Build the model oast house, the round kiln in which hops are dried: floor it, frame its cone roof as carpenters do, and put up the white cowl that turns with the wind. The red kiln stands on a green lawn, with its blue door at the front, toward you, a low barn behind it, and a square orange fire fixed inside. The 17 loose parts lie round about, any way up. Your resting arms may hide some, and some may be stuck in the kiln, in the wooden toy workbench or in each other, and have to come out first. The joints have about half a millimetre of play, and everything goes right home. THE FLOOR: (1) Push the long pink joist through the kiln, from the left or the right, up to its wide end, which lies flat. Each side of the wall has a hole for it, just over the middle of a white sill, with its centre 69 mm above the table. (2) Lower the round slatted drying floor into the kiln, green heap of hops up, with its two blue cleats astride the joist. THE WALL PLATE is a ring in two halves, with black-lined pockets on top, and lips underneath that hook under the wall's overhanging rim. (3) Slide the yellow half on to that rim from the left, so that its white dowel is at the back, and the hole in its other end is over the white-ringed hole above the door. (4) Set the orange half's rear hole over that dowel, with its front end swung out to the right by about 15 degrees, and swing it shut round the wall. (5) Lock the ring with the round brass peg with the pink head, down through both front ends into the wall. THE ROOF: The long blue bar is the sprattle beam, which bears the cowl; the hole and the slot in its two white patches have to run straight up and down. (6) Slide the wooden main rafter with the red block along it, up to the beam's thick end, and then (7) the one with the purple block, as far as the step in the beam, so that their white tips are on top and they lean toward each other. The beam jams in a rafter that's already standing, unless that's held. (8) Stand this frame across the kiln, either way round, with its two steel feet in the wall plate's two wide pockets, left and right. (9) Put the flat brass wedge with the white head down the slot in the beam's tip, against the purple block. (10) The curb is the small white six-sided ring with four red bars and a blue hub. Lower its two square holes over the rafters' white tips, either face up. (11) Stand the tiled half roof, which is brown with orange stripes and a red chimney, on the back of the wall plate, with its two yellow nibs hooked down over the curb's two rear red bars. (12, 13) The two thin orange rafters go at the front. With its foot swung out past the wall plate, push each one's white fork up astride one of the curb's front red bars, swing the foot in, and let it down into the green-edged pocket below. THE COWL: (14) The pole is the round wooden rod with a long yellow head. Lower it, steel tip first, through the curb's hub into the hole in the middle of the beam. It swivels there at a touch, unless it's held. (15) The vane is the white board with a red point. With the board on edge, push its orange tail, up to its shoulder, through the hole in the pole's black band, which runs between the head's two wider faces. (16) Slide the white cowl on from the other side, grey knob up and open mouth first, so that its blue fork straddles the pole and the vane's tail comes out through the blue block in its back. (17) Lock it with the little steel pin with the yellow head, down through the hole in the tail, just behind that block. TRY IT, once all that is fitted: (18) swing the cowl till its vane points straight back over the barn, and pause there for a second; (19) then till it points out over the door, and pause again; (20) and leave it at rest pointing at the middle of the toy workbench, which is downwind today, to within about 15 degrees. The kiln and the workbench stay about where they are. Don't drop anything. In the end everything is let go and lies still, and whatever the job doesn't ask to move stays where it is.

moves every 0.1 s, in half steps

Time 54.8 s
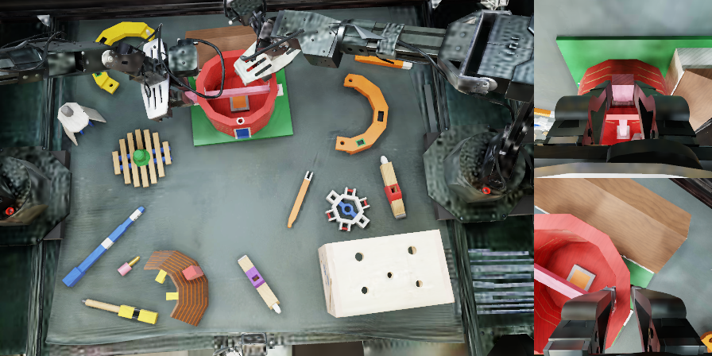C577 R500706354486597520419501442014 L462708341552585505490500599021

R502500500 L498496500
R502500500
R500502502 L498496498
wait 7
R500500500500500500521 L498498500500500500514
R500500500500500500521 L498498498500500500513
R500504498500500500516 L498498498500500500511
R519542491495500488500 L498510498
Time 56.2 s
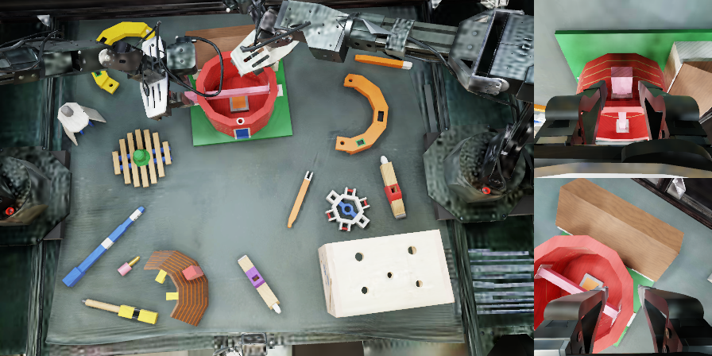C577 R497699356479595524419497441034 L462706341553584506490499599032

R523554487493500484500 L496512498
R525556487491502483500 L496514498
R525556487491502483500 L496514498
R525554487493502484500 L496514496
R527556488491502483500 L496514498
R525556487491500483500 L496512498
R525556487491500483500 L496514498
R525556485493500484500 L496514498
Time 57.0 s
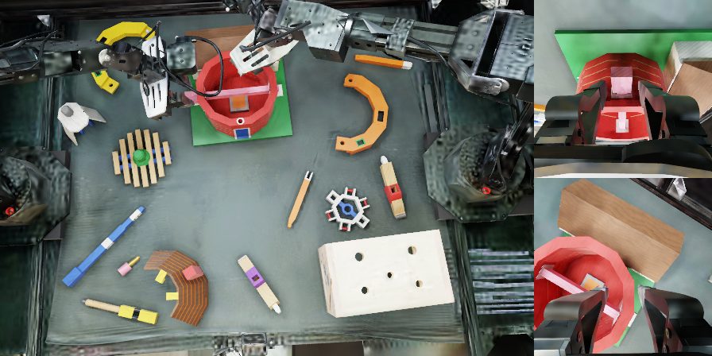C577 R497698356478595524419496441034 L462706341554584507490499599033

R525558485493502484500 L496514498
R527556488493502484500 L496514498
R525556487491502483500 L496514498
R527558488491502483500 L496512496
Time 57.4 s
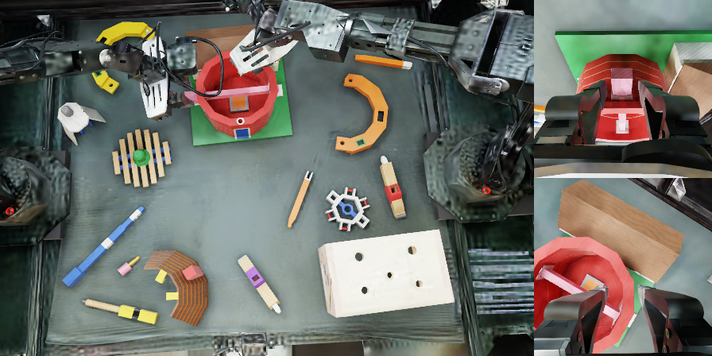C577 R497698356478595524419496441034 L462707341553584506490499599033

R525558485491502483500 L496508498
R527558486491500483500 L496506498
R527558486491500483500 L498506498
R527556488491502483500 L498506498
R527556488493502484500 L498506500
R527558486493502484500 L498504500
R527558488491502483500 L498504500
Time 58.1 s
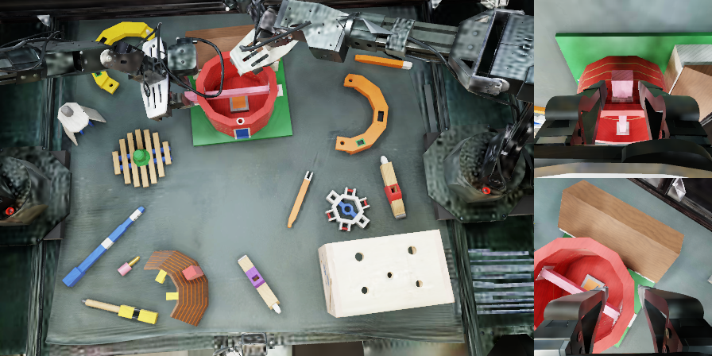C577 R497698356478594524419496441034 L462707341553585506490500599033

R527558488491502483500 L498504498
R527558486491500483500 L498504498
R527558486491500481500 L498504500
R527558488491502481500 L498504500
R500500500500500500500 L500500500
hold
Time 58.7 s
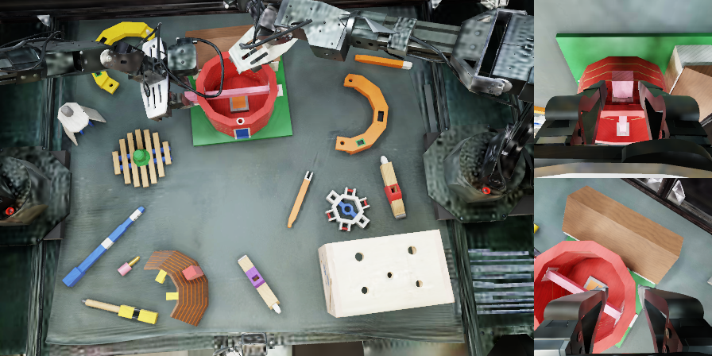C577 R495694356475593526419494441034 L462707341553585506490500599033

R506516496
R519546491493500486500
R523556491493502484500
R521556489493502484500
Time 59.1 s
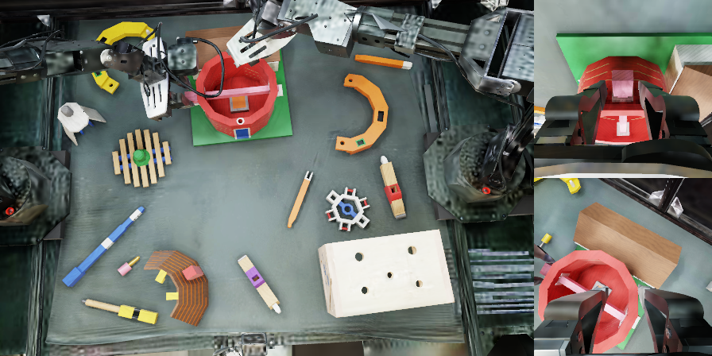C577 R494691357472592527420493441034 L462707341552585506490500599033

R521558489493500484500
R521558489491500483500
R523558491491502483500
R534542468491494481500 L494490500
R547526445489488475500 L486482497
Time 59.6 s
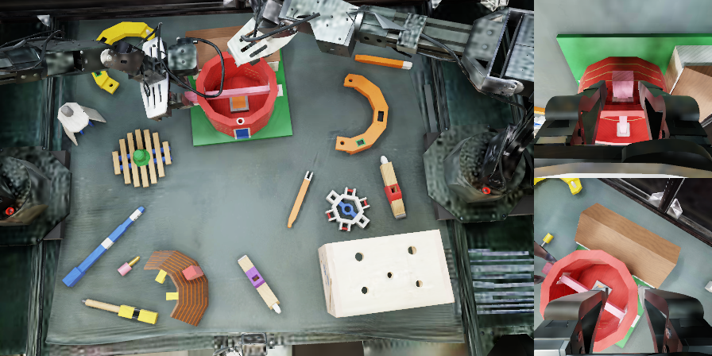C577 R495688356471592527421493439034 L462706341552585505490500600033

R556514429490482473500 L480472499
R549534443489488475500 L484478501
R551536445489488475500 L478476497502502500500
R560534439488486471500 L473470490502508502500
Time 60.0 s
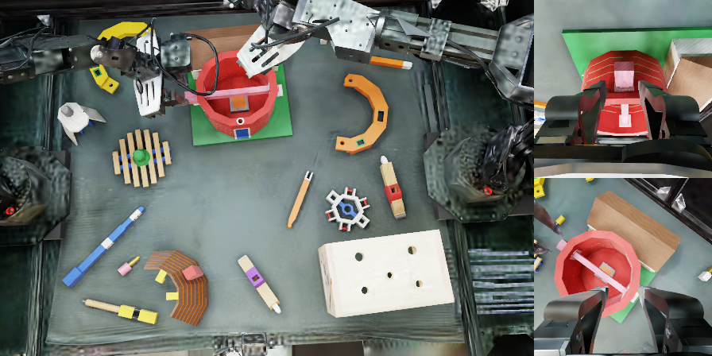C577 R499681348472593524426495432034 L460701340553585505492499600033

R566524430488482469500 L467466486504510504500
R553538445490486473500 L473478490502508504500
R555540447490486473500 L481486485504512504500
R565536444488484471500 L483492477504520506500
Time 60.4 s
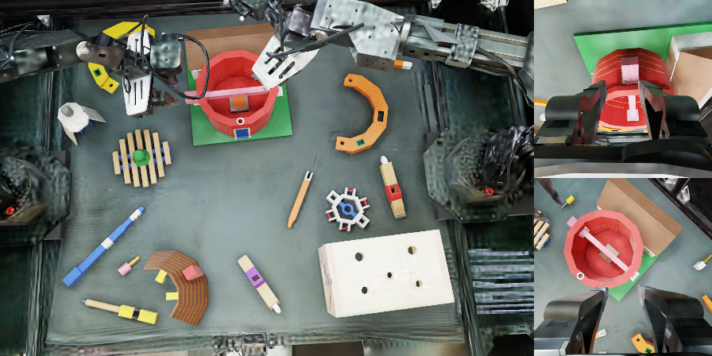C577 R505676339474595520433498426034 L457697338551586503499497600033

R572526436488482469500 L484492471508526508500
R555538449490486471500 L487496477506520506500
R557538449490486471505 L491496475506520506505
R565536448490484471500 L489498475506524506505
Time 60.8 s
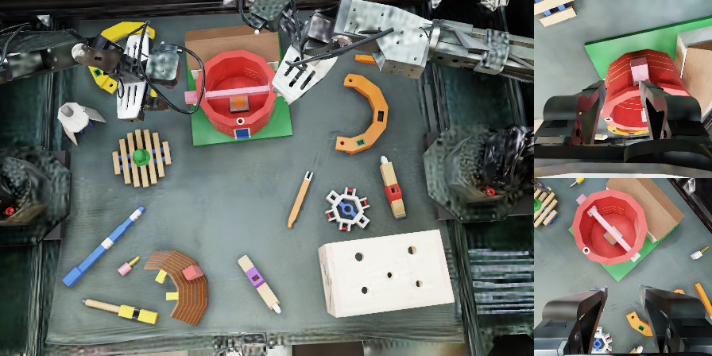C577 R511671333476596517439499420035 L455696335549587501509494599034

R574530440490480469500 L488496469508528508500
R557540453490484471500 L491496479506520506500
R559540455490486471500 L489498479506520506500
R569538452490482469500 L487498477508522506500
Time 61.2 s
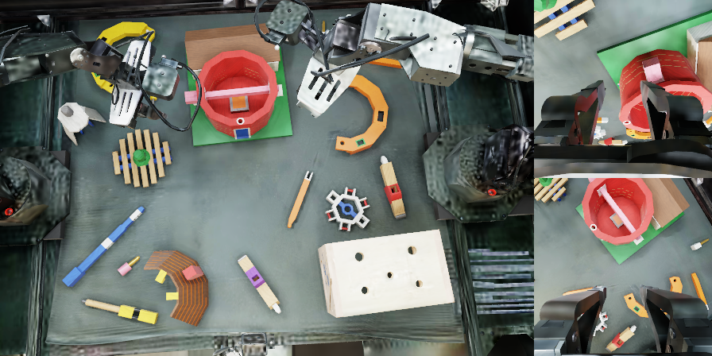C577 R521665325479597513449500414038 L453695330544590497525491596037

R579532447490478467500 L488496473508526506500
R559540457490484469500 L491500479506520506500
R560540461490484469500 L487504479506520506500
R571538458490482467500 L485504479506524508500
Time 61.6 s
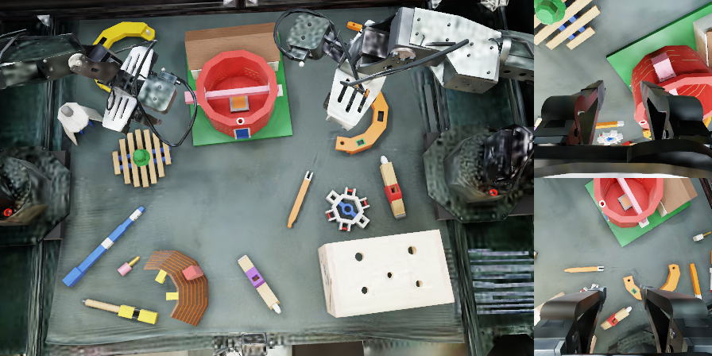C577 R530661318482598509459501409038 L451695327540591496537488592037

R581534451490478467500 L484506473507528510500
R558542461492484469500 L487506479504520508500
R560542465492482469500 L487506481504520508506
R570540462490478467500 L483508481506522508506
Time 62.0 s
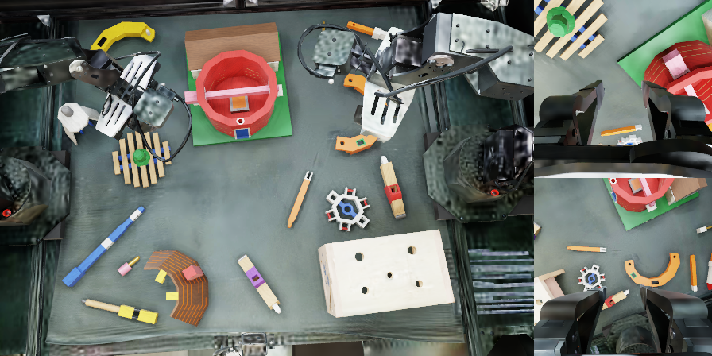C577 R539658312484599506469501405038 L449695324535593494550487586040

R583534457490476465500 L481508479507526510500
R560540467492484467500 L485508481506518508500
R562540470492482467500 L483512481504520508500
R572538468492478465500 L479512479505524510500
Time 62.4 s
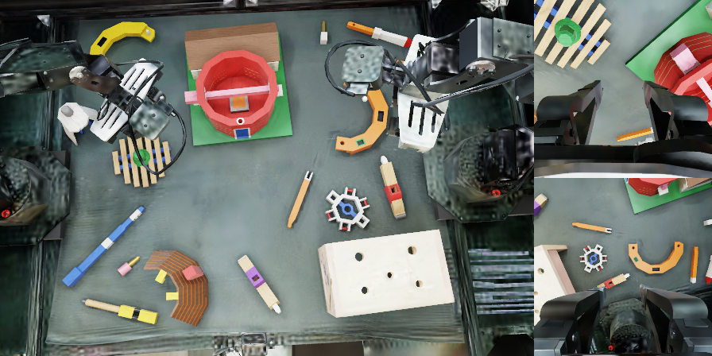C577 R550656307488599503481501402038 L448695322531595494560486578042

R584534463492474463500 L477514477505528512500
R560538471492482467500 L481514481503520510500
R562538476492480467500 L479514483503518510500
R572538476492476465500 L477514483505522510500
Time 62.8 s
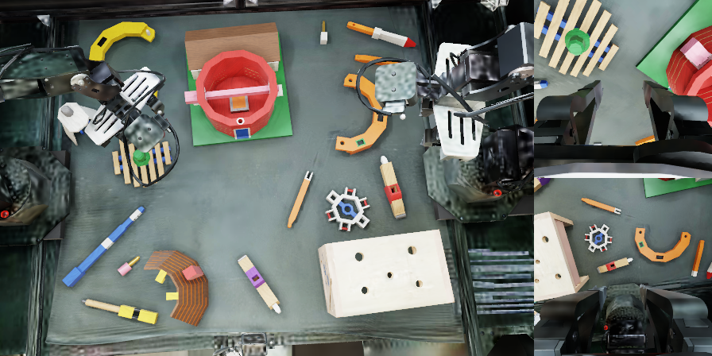C577 R559654304490600500492500400038 L446696320526596494569486571042

R584536473492472463500 L473514480507528512500
R559536477494482466500 L479514485503520510500
R531538486496490468500 L475514482505524512505
R512542493496496470500 L471516480507532514505
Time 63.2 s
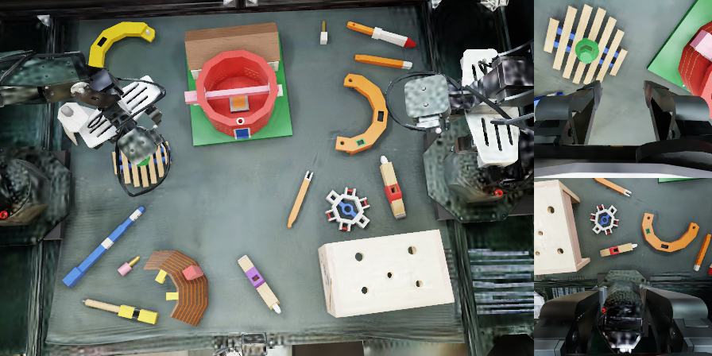C577 R569653301494600498503498400038 L443697318519598495581488558045

R506542494496498470500 L465516476509540519500
R506542494498498470500 L463516476509542519500
R504542496498500470500 L461512480509542521500
R504542496498498470500 L459510484511542521500
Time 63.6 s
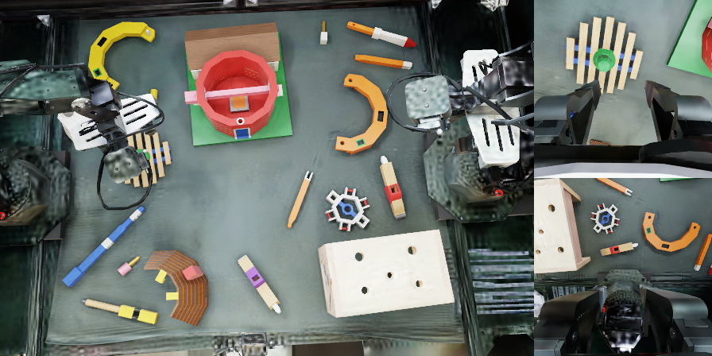C577 R569653301494600498504498400038 L439698315510599497592492538046

R502540496498498472500 L463522486509536519500
R504542494498500472500 L471530488505528514500
R504542494498500472500 L478528493503516510500
R502540496498498472500 L484530497502508506500
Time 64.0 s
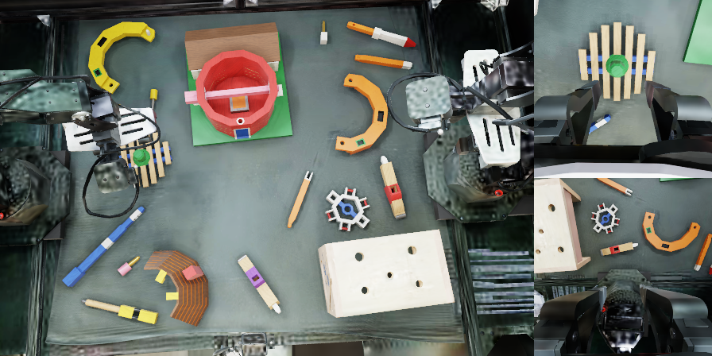C577 R570653301494600498504498400038 L435701313503600501598497522046

R502542496498498470500 L488530495500504506500
R502542496498500470500 L490530495
R502542496498500472500 L488530495
R502542496498500472500 L488530495
